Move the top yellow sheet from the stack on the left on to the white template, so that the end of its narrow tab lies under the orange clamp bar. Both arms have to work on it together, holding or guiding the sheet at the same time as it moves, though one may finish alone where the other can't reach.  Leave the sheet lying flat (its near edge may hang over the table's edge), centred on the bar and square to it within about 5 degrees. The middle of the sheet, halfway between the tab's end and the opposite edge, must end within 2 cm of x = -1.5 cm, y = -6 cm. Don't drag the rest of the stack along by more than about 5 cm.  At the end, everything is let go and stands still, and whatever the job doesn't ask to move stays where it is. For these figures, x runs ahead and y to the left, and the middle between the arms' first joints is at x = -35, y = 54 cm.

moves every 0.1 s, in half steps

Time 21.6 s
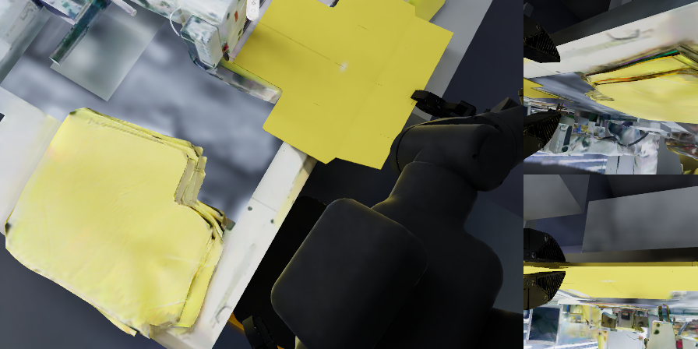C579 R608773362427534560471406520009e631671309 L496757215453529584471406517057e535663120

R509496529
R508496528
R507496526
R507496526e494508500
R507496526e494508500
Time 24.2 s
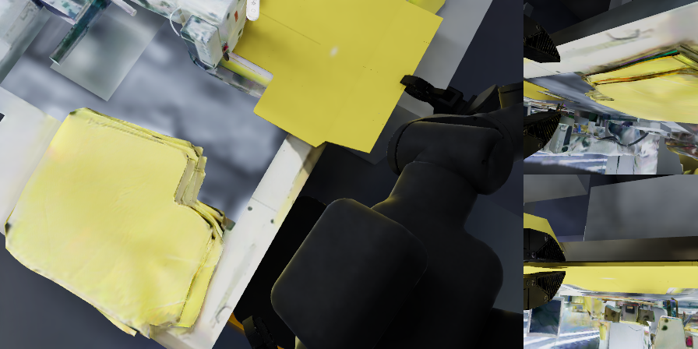C579 R601774374426528561475404515009e624679312 L496757215453529584471406517057e535663120

R481502508
R485504507
R488504505
R485502507
R487502509501500502492
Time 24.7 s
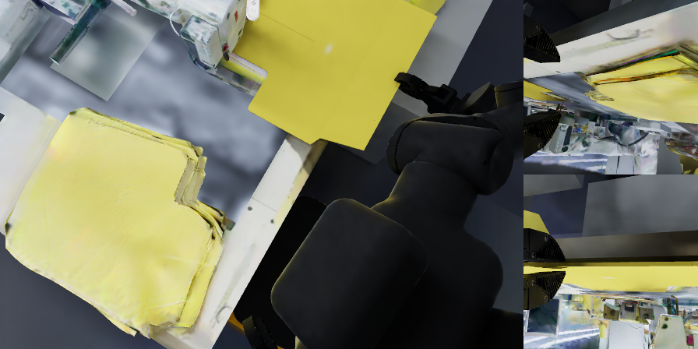C579 R598775376426527561477404514009e623680313 L496757215453529584471406517057e535663120

R484502509e495510494
R485502507
R494498505
hold
hold
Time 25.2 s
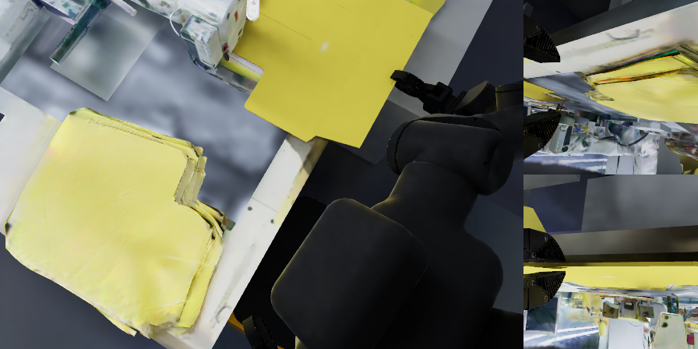C579 R595775378425526561477404514009e623681312 L496757215453529584471406517057e535663120

hold
hold
R502502499500500500540
R500502497500500500540
R502502496500500500540
R502502496500500500537
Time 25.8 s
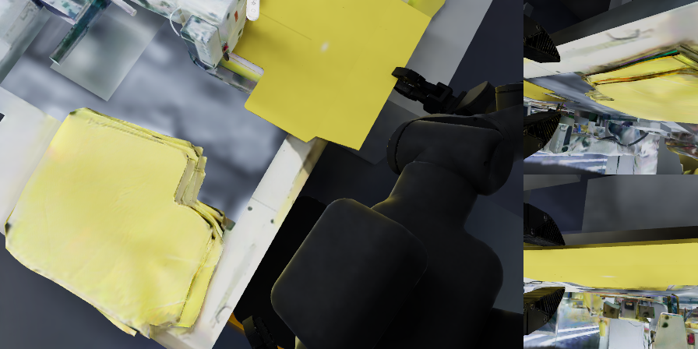C579 R595775378426526561477404514051e623681312 L496757215453529584471406517057e535663120

R505502493500500500525
R508500488500500500514
R517498477500500500505
R525494468
R530486458
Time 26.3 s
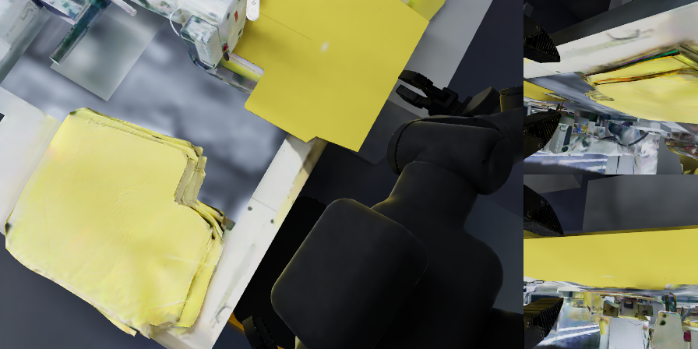C579 R599773373426526562478403513070e625679310 L496757215453529584471406517057e535663120

R530478456
R529478460
R519484473
R513468473
R513448466
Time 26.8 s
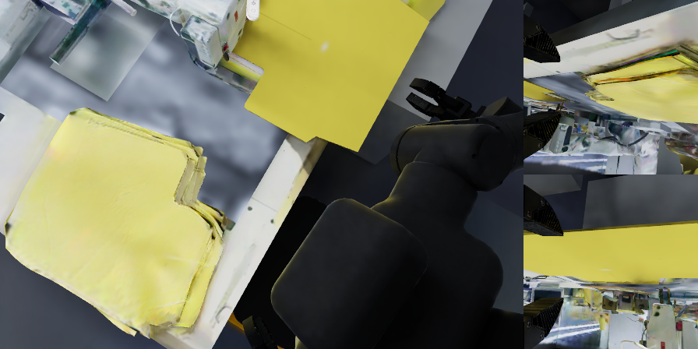C579 R604766364426525562478403513070e632671306 L496757215453529584471406517057e535663120

R511466472e529458478
R507490489e510488484
R501496502
hold
hold
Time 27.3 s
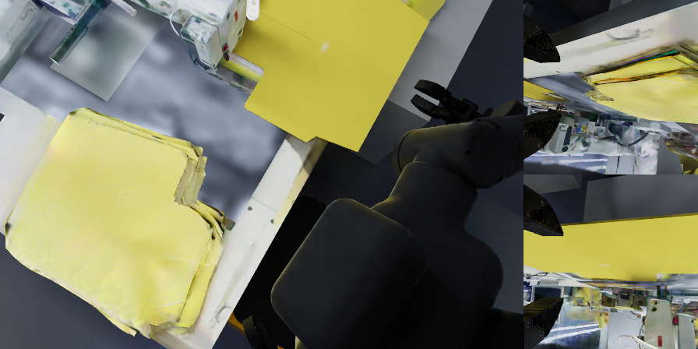C579 R605763362426526562478403513070e635666303 L496757215453529584471406517057e535663120

hold
hold
hold
hold
hold
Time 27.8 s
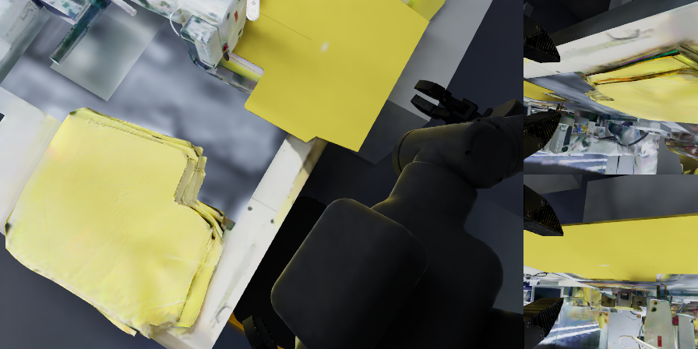C579 R605764362426526562478403513070e635666303 L496757215453529584471406517057e535663120

hold
hold
hold
hold
hold
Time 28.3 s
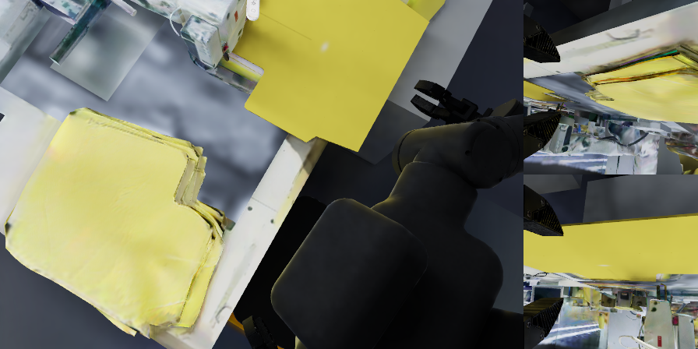C579 R605764362426526562478403513070e635666303 L496757215453529584471406517057e535663120

done
